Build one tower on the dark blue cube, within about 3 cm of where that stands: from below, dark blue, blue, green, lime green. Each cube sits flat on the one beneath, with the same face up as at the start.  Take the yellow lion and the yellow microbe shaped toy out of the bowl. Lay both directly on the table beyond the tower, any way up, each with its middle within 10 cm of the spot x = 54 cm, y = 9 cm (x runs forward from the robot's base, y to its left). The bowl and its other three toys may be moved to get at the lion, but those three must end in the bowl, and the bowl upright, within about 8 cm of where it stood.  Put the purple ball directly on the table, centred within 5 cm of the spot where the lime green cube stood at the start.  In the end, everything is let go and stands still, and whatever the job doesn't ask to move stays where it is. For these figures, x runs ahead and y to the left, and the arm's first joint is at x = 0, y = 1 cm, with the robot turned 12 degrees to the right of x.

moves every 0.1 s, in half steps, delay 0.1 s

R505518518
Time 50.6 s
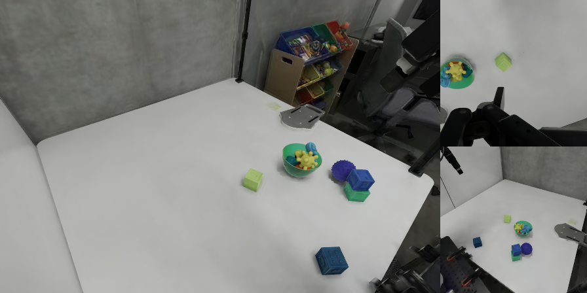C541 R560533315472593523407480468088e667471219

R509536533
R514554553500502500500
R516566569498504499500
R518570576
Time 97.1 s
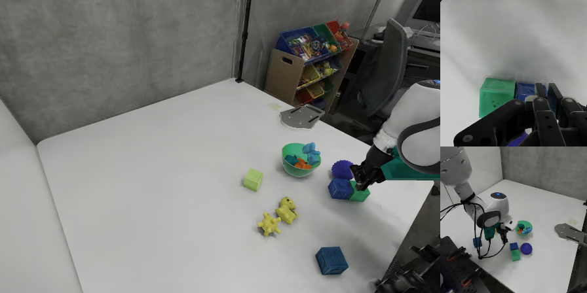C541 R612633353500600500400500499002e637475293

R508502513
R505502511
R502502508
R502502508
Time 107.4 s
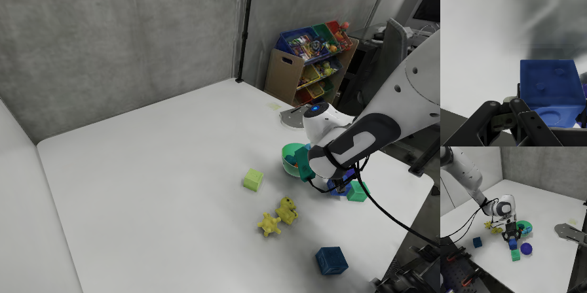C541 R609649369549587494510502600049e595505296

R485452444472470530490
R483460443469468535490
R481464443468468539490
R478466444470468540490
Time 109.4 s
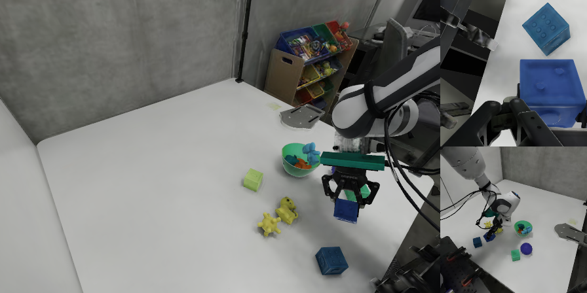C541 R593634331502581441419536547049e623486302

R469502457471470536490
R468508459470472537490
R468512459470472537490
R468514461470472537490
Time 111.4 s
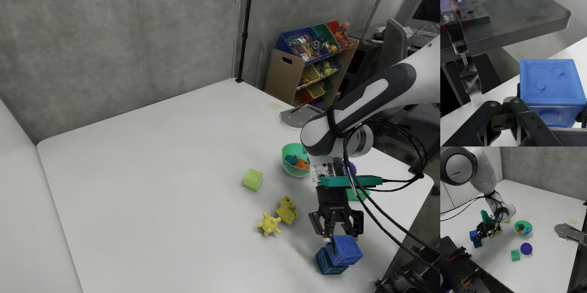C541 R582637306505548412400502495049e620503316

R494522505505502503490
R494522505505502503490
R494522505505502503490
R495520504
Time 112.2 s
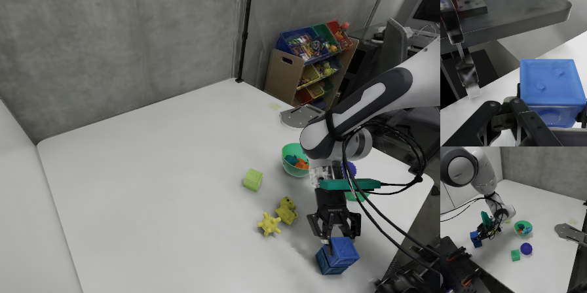C541 R581640306504549413400501496049e620505316

hold
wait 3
R505502503
R507508505
R508512506
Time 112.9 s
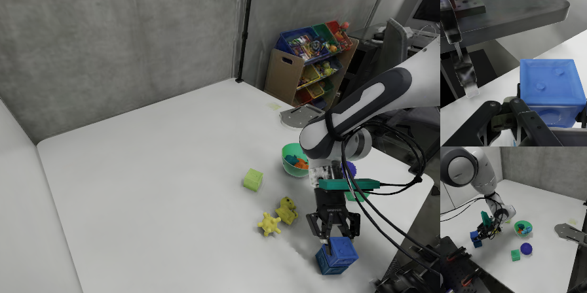C541 R581641306504550413400501496049e619505317

R507516505
R505520503
R503520502
R502518501
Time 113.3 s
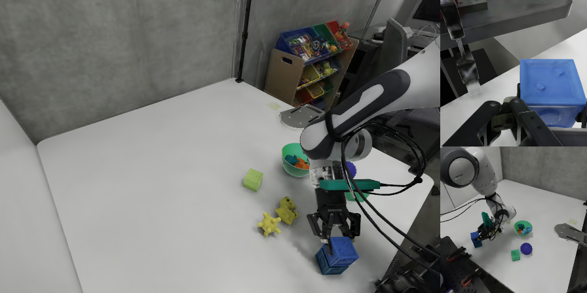C541 R582642307503550413400501497049e619506317

R502516501
R501512503
R501508503
R501506503
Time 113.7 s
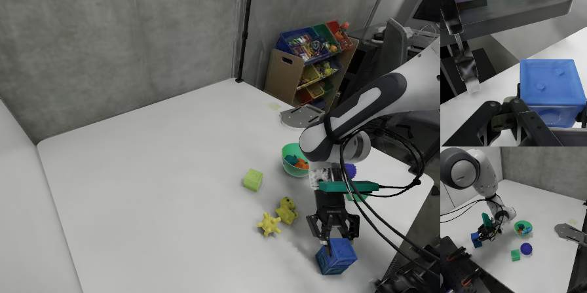C541 R582643307503549413400501497049e619507318

R502506501
R502506501500500500539
R503506499500500500539
R502504501500500500539
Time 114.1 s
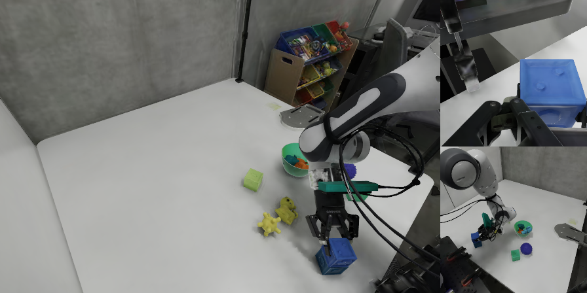C541 R582644307503549413400501497057e619507318

R502502501500500500531
R502500501500500500522
R502500501500500500513
R502500501500500500505
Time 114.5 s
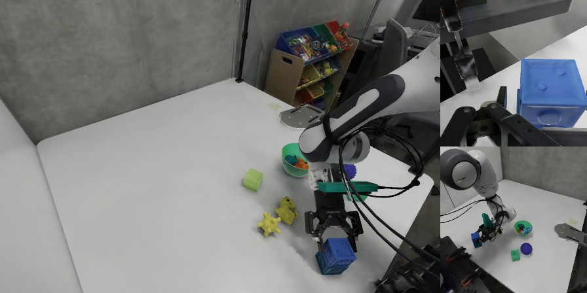C541 R582644307503549413400501497088e619508318

hold
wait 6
R500490517
R501480534
R508468556
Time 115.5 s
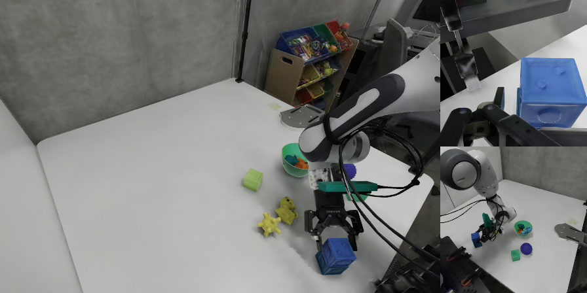C541 R581644309502550414400500497088e620508318

R515456571
R527454577508500498500
R535456580521502497500
R547456573532502495500
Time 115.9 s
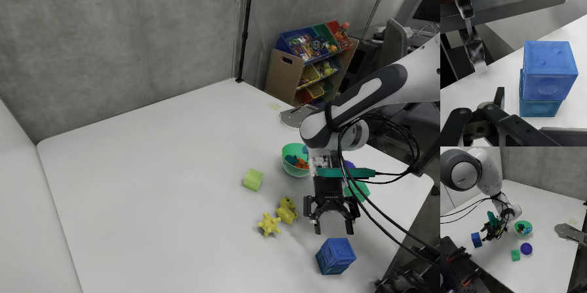C541 R584641321501554416400500498088e622506318

R552456569541502497500
R558460561548504497500
R562462552551504496500
R568464546551504496500
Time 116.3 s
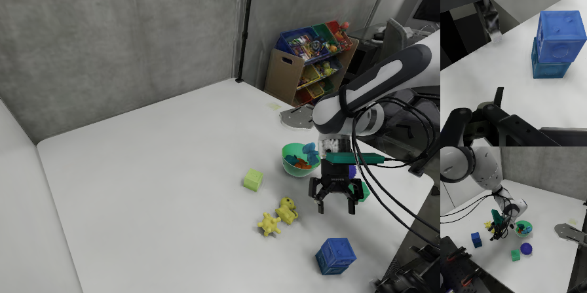C541 R590638335500572430400501501088e625498314

R571466541551504496500
R574470541551504496500
R573472538553504497500
R573474538553504497500
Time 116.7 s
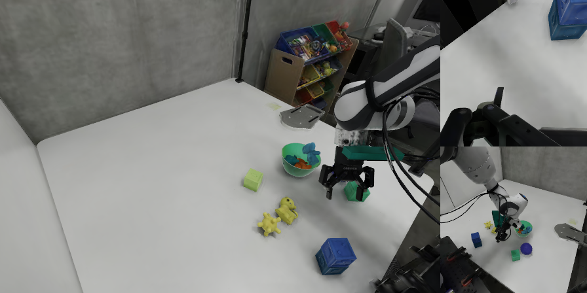C541 R600637346499587452400502504088e629488307

R573476535551504496500
R573476535551504496500
R573480535551504496500
R570482536551506496500
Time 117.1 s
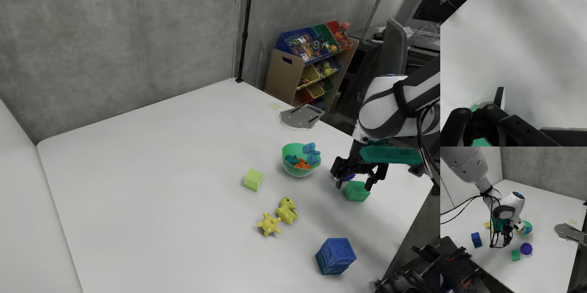C541 R610636356499597477400501507088e632481301

R568486535551506496500
R565492530536506498500
R557496522520504499500
R549498521510504500500
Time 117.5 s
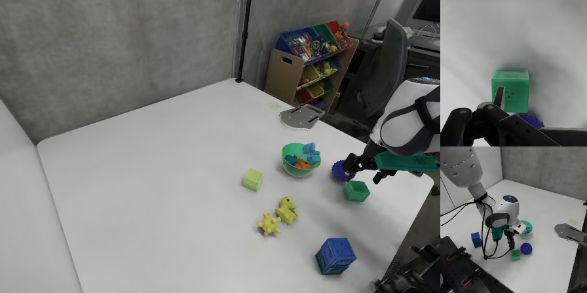C541 R621637364500600497400501510088e634479299

R542500524
R535506519
R526512515
R519516515
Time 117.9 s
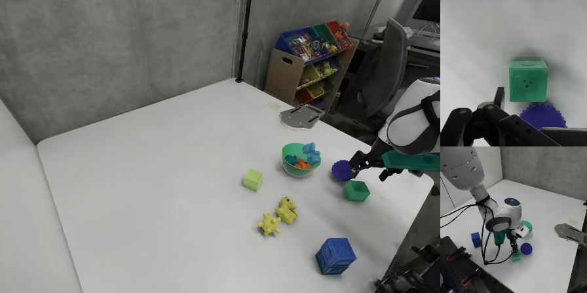C541 R626637367500600499401500511088e636480300

R514518515
R513518513
R511516512
R510516514
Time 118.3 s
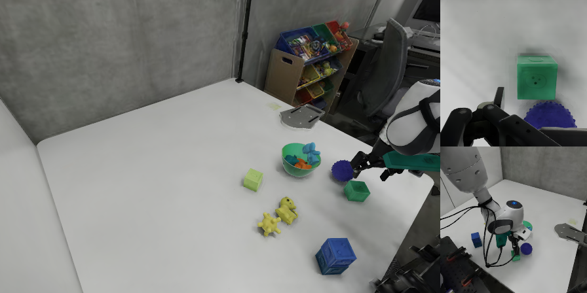C541 R629639368501600499401501511088e637481303

R507512512
R502510508
R499506504
R496504502
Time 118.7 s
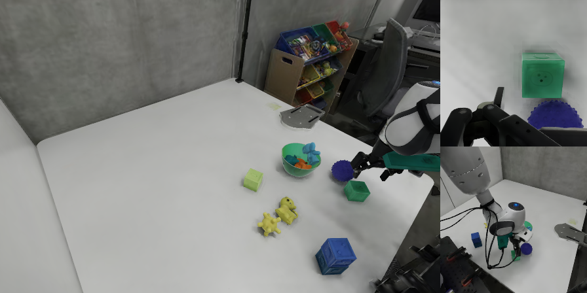C541 R630640370501600499401501511088e637482304

R496502502
R496502502
hold
hold
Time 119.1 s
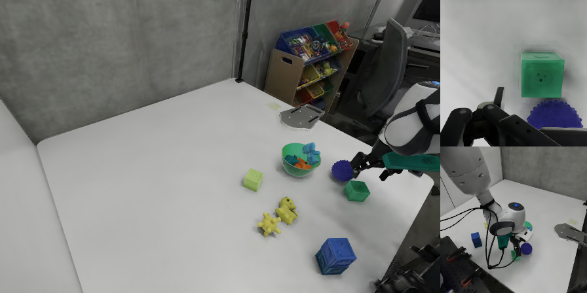C541 R630640370501600500401501511088e637483304

hold
hold
hold
hold
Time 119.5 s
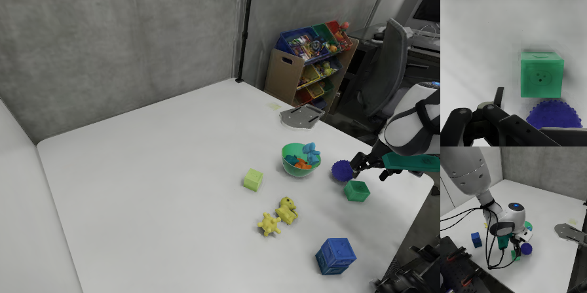C541 R630641370500600500401500510088e637483305

R498520499
R497540501500498500500
R497558501
R499566502
R501564503
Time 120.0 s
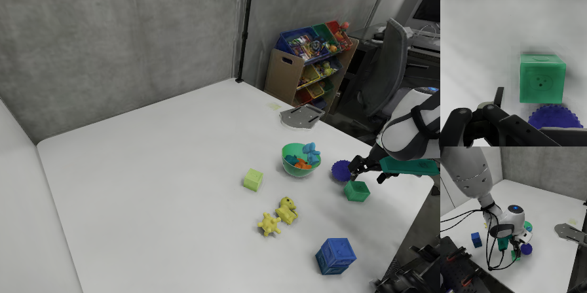C541 R629646369501600500400501509088e637486308

R499556504
R498538506
R498528506
R498522506
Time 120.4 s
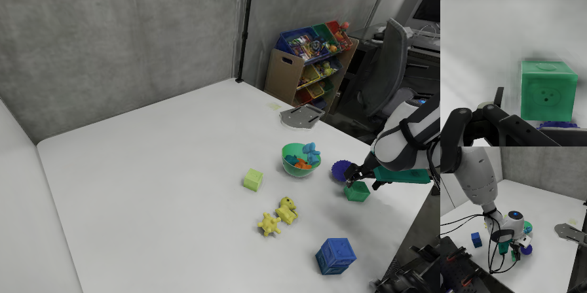C541 R629654369501600500400501509088e636492313

R498518503
R499520502
R499520502
R499520502
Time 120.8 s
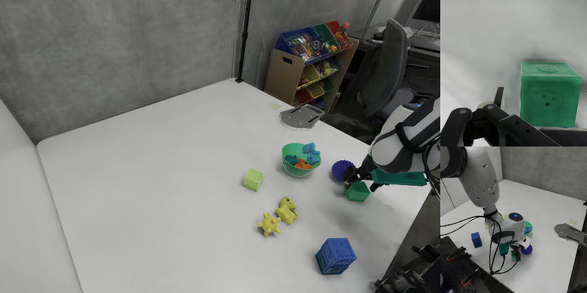C541 R629656370501600500400501509088e636494315

R499516502
R499512502
R499506502
hold
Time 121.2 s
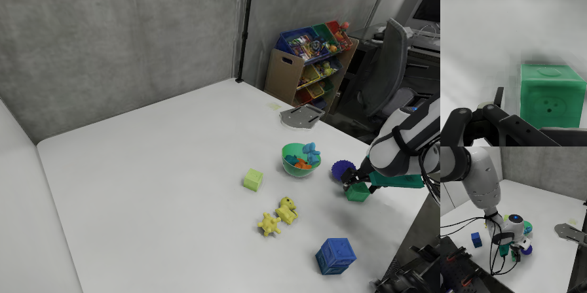C541 R629659370501600500400501509088e635496316

hold
hold
hold
hold
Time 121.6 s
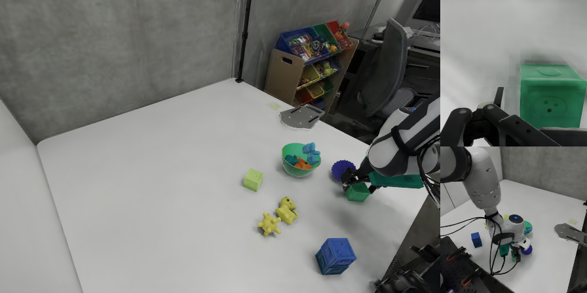C541 R629659370500600500400500509088e635496316

hold
R500500500500498500460
R500500500500498500460
R500500500500498500460
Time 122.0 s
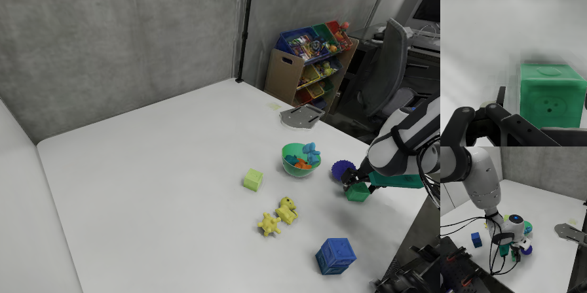C541 R629659370500600500400500509075e635496316

R500500500500500500460
R500500500500500500460
R500500500500500500460
R500500500500500500460
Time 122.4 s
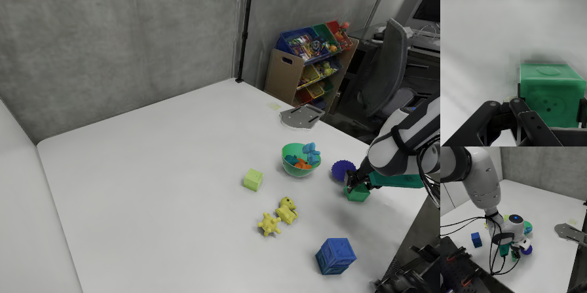C541 R629658370500600500400500509049e635496316

R500500500500500500460
R500500500500500500460
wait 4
R498480496
R496460492
R479428474
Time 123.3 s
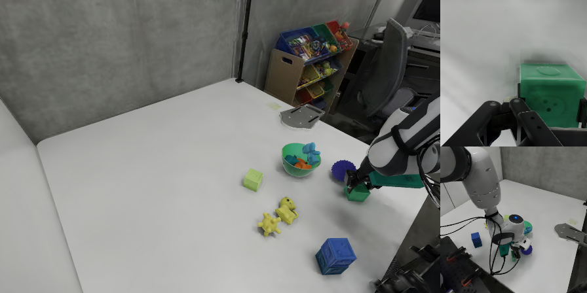C541 R629658370500600500400500509049e635495316

R465402449
R443386413498496499490
R433382386496496499490
R452408400494498498490
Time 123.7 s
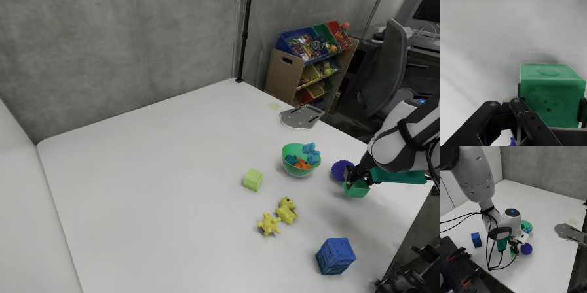C541 R621647366499600502400499505049e634488308

R462422404494500498490
R472434410495500497490
R470438409495500497490
R477450424495500497490
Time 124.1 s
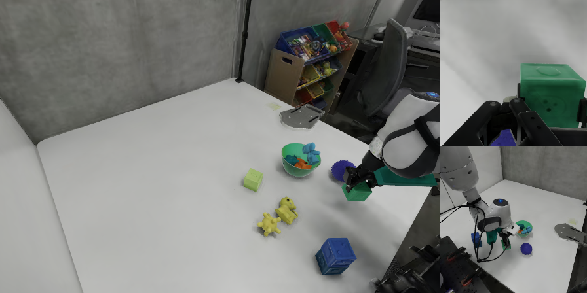C541 R613639355499600502400499503049e631479298

R473450423
R470448419495500497490
R465446413495498497490
R475452427
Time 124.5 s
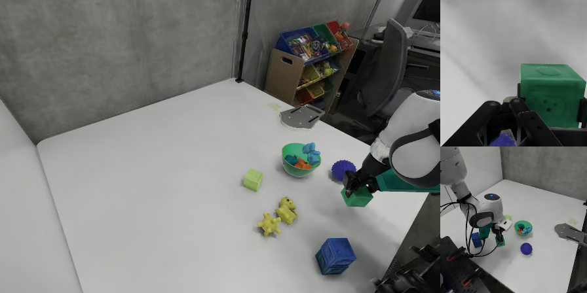C541 R606634347499600501400499501049e631475290

R473454423
R472454420498498496490
R465454413
R476460425
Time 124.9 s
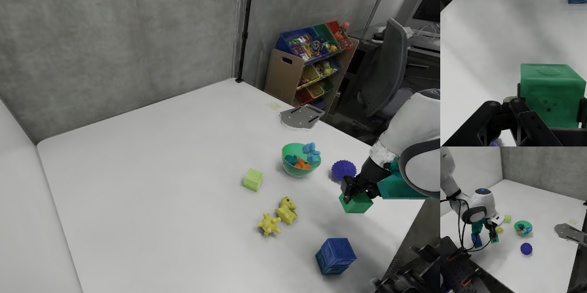C541 R599630338499600502400499499049e631471283

R473462423495500497490
R472462420495498497490
R463462412
R473468426
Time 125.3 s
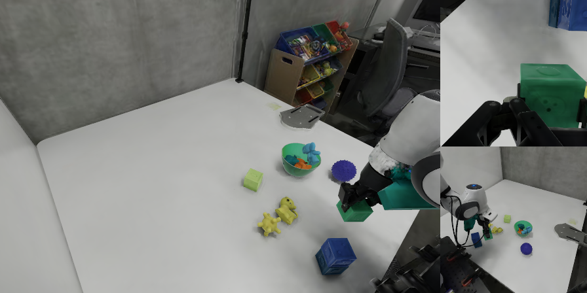C541 R593627329499600501400499497049e632469277

R472476425
R475484427498500496490
R475488427
R478490434
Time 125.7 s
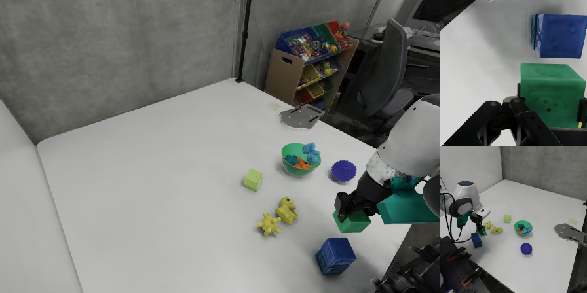C541 R586625321498600500400498495049e632468273

R486490447
R493494457
R499498466
R501502470
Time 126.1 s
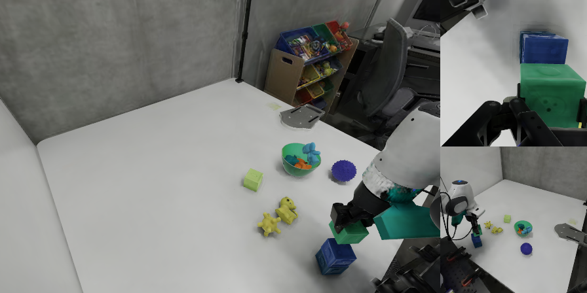C541 R582626315499600500400499495049e630468271

R500504471
R499508473
R498510474
R497512476
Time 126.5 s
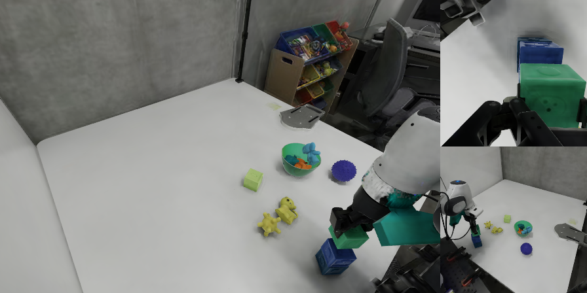C541 R581626313499600499400499495049e630468271

R500512478
R502510482
R505506486
R505504489
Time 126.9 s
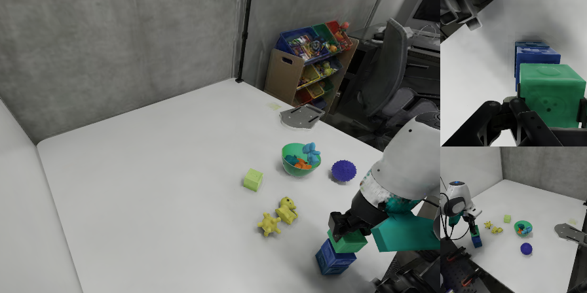C541 R580628311499600499400499495049e629468272

R505502489
R504502491
R504502491
R506502492
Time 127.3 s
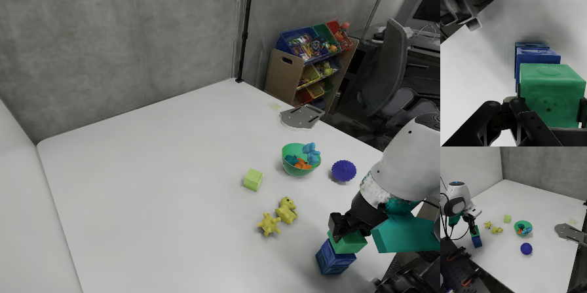C541 R580628311500600499400500496049e628468272

R506500495
R504500498
R504498501
R503498502
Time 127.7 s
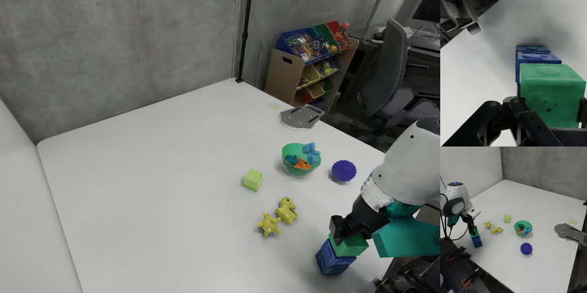C541 R581628309500600499400500496049e628468272

R502496504
R501496503
hold
hold
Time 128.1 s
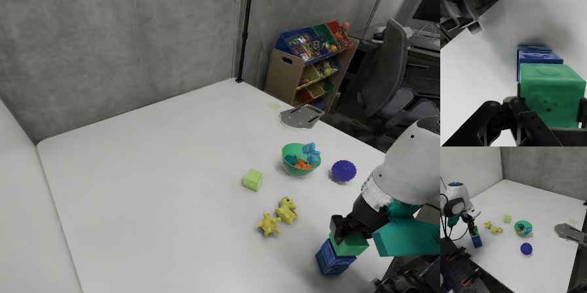C541 R581628310500600500400500497049e628468271

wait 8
R502506497
R502512497
R502518497
R501522498
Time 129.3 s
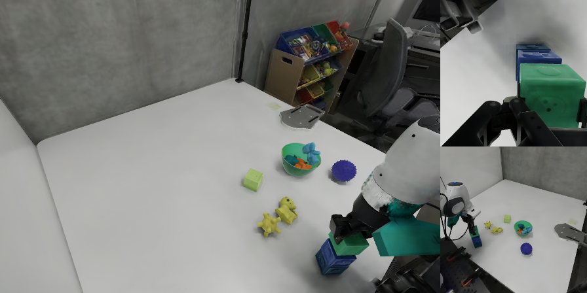C541 R581628310500600500400500496049e628468271

R500524500
R499526502
R497524501
R496522502
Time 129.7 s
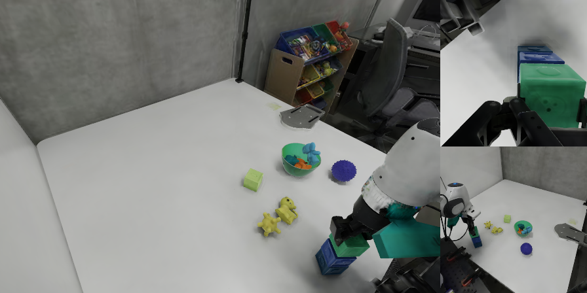C541 R582629309500600500400500496049e628469272

R496518502
R495516504
R495514504502500501539
R495514504502500501539
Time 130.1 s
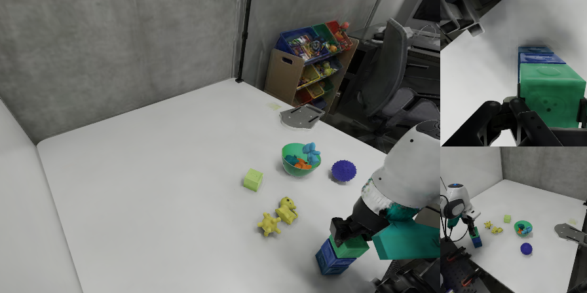C541 R581630309500600500400500496049e627469273

R496514502500500500539
R496510502500500500531
R496506502500502500522
R495502504500502500513
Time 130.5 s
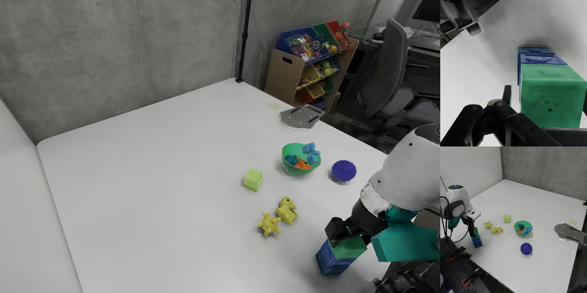C541 R582632309500600500400500496083e625470274

R496500502500502500505
R496498502
hold
hold
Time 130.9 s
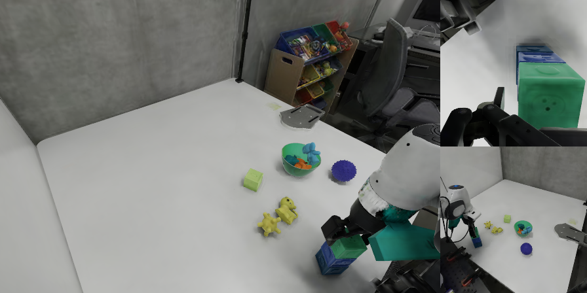C541 R581632310500600500400500497088e625470274

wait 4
R498474506
R493446514
R475420544499508497500
R459398571500516500500
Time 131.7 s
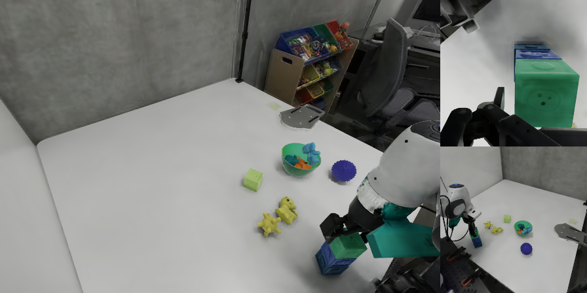C541 R579629312500600500400500498088e627469273

R451412585500520500500
R451438585500522500500
R455466583498522499500
R468486561497516498500
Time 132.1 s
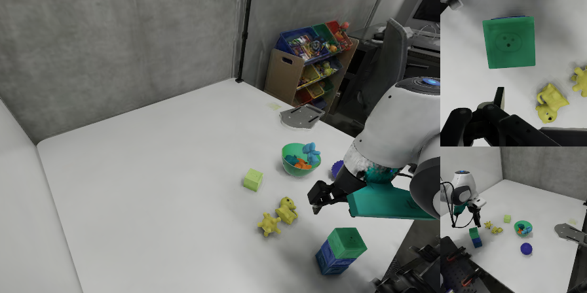C541 R571617325499600502400498508088e630468271

R467504562495516497500
R462514566495520497500
R452520577495522497500
R462518563495518497500
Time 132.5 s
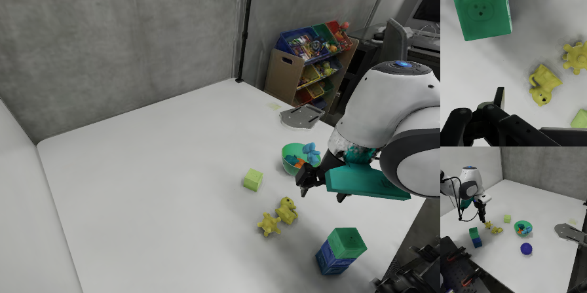C541 R565616334499600502401499517088e626470275

R458524565494518498500
R455526569494520498500
R451528575496522499500
R458524561496518499500
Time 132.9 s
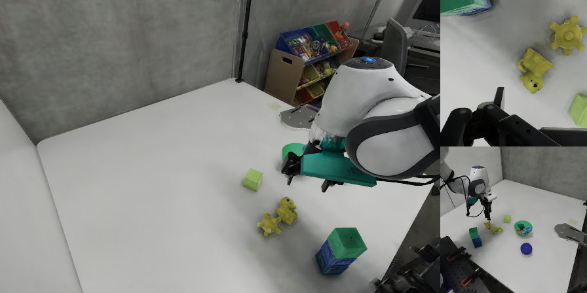C541 R559619345500600503403499526088e620475281

R455530562493518500500
R453532565493520500500
R448534573493522500500
R457530560494518501500
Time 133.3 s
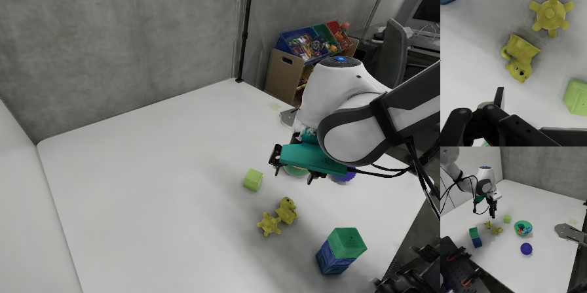C541 R553622354501600503406500534088e614481287

R455536562494518501500
R454540563494520501500
R449542571494522501500
R455536559494518501500
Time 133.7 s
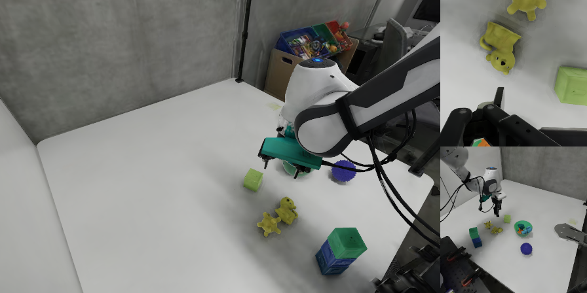C541 R548627363501600503410499543088e608488293

R455542559493512500500
R456544557492508502500
R457544556493504503500
R461542551493504503500
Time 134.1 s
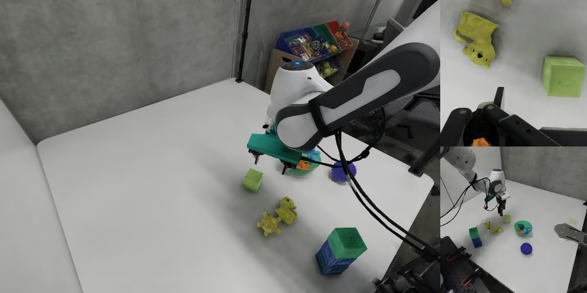C541 R542632372501600503411500546088e604496298

R470534537493502503500
R472530530493502503500
R475524522493502503500
R479522517492502504500
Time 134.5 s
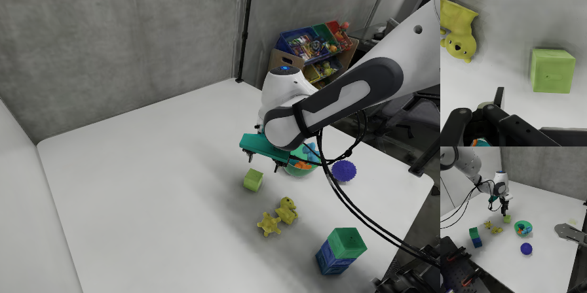C541 R539637377502600503412500547088e601503302

R481518514492502504500
R484518513492502504500
R485516511491502503500
R484516509491500503500
